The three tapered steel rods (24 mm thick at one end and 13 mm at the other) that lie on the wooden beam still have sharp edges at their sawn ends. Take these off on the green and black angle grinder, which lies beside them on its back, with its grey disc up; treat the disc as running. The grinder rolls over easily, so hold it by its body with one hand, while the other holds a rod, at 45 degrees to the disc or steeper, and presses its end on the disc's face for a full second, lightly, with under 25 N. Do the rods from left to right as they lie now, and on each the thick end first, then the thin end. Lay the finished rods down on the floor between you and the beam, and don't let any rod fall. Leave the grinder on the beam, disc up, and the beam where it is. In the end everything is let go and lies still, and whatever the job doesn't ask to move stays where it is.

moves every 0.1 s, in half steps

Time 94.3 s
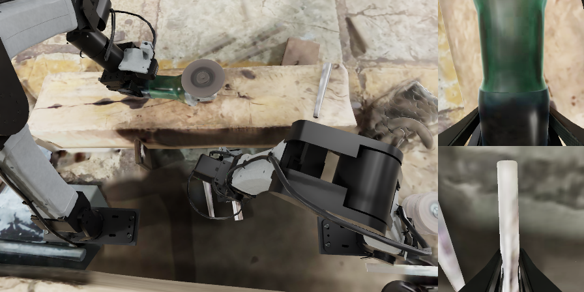C574 R507693273497600501599503516019 L450654337540591491482498402059

R519508503504498493490
R519508503504498493490
R519508503504498493490
R519508503504498493490
R519508503504498493490
R517506502504498493490
R516504503502498494490
R514504502
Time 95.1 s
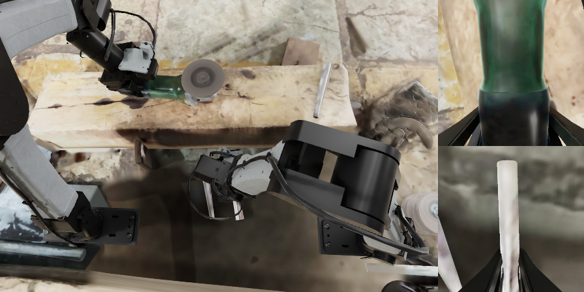C574 R508694274498600502599502517019 L450654337540591491482498402059

R513502501
R513502501
R513502501
R513502501
R513502501
R513502501
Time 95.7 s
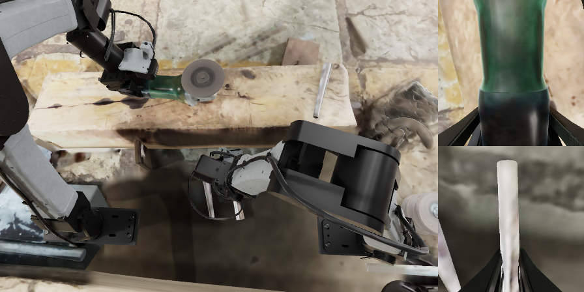C574 R508694274498600502598501518019 L450654337540591491482498402059

R511502499
R508502499
R504500501
hold
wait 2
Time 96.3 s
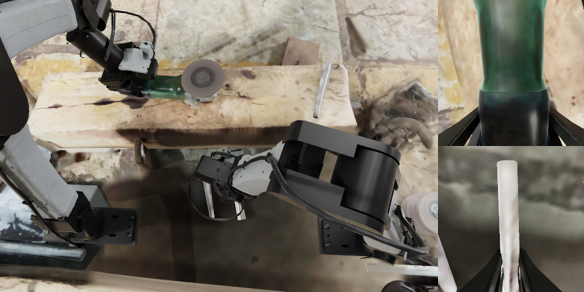C574 R509694274499600503598500518019 L450654337540591491482498402059

R503500500498500499532
R501500498498500499532
R501500498500500500526
hold
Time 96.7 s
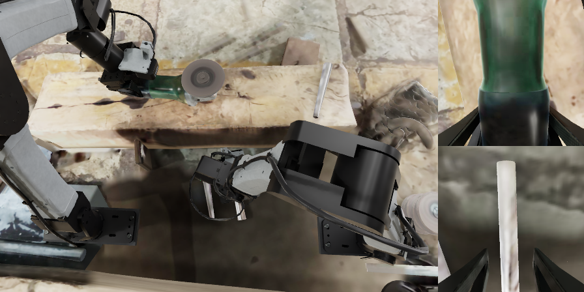C574 R510694273500600502598500518049 L450654337540591491482498402059

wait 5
R499486502
R497474500
R496438502
R496406502
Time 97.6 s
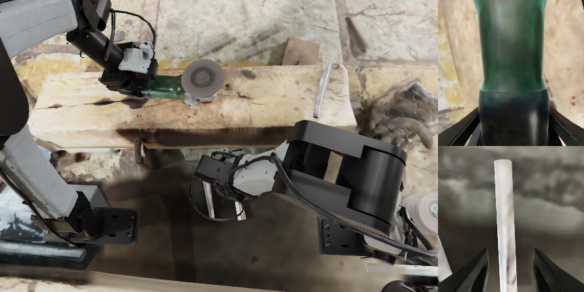C574 R510691273500600502598499518049 L450654337540591491482498402059

R495370503
R497352500
R501344498
R507342498497500495500
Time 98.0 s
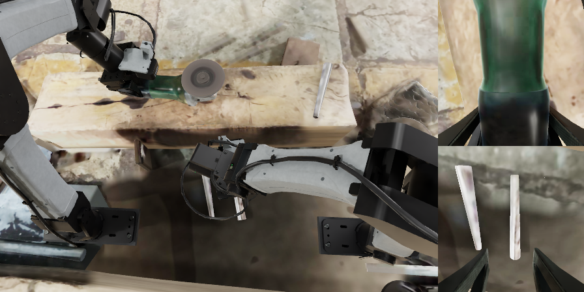C574 R507669274496600504598503518049 L450654337540591491482498402059

R515346498497502492500
R524350497496502489500
R542370510496504489500
R557386526498508490500
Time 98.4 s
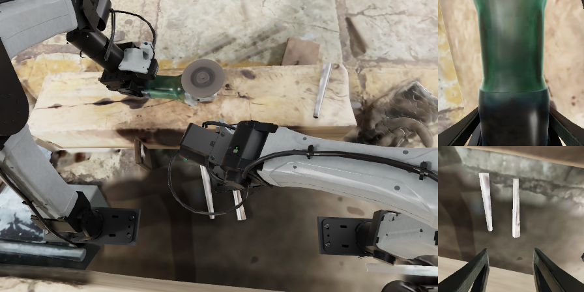C574 R507647276496600504599503517049 L450654337540591491482498402059

R572420545497512492500
R574444555498514493500
R569460558500512494500
R563466558501510498500
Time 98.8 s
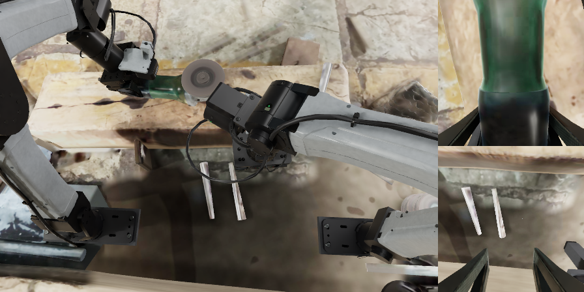C574 R519641285501600502600499507049 L450654337540591491482498402059

R558468561503510503500
R557468566505510504500
R543472548505504504500
R543476548504504501500
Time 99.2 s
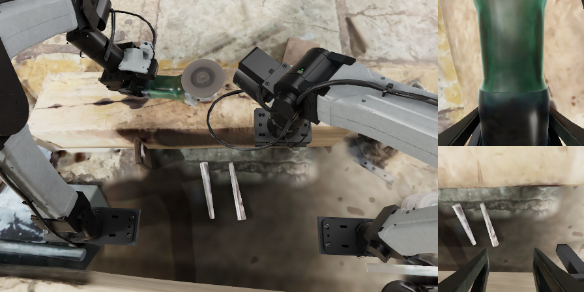C574 R528639294502600502600498499049 L450654337540591491482498402059

R543474554504506501500
R551472563505508504500
R539472556505508504500
R539474556506506502500
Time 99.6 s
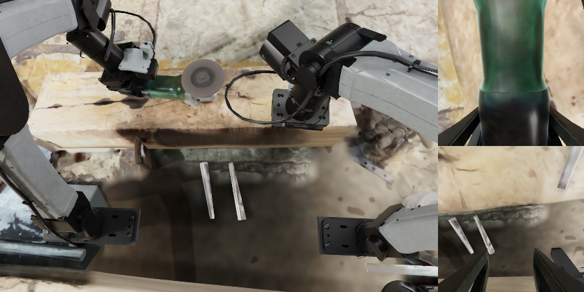C574 R537637303501600503600499492049 L450654337540591491482498402059

R541476557504506501500
R550478568504508501500
R542484555502508501500
R540488554502506501500
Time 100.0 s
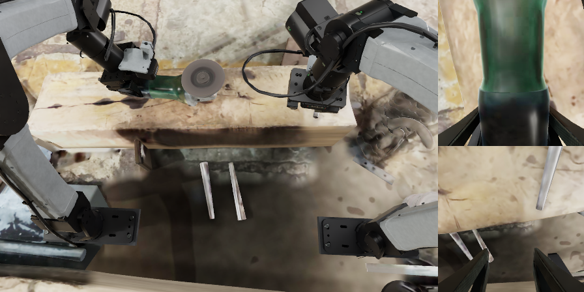C574 R545635312501600505599500485049 L450654337540591491482498402059

R542488555500506500500
R550484568502510501500
R541486557502508501500
R540490554502508501500
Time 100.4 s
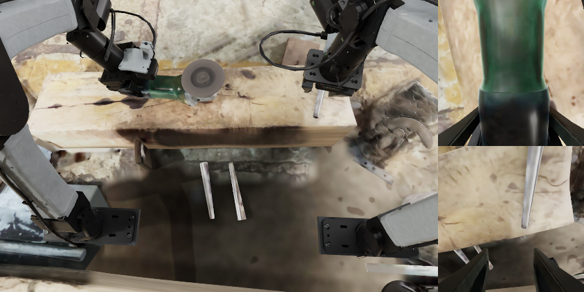C574 R553634321501600505598500478049 L450654337540591491482498402059

R543492554500508500500
R547492562502508501500
R536492547502506501500
R527502537502504501500
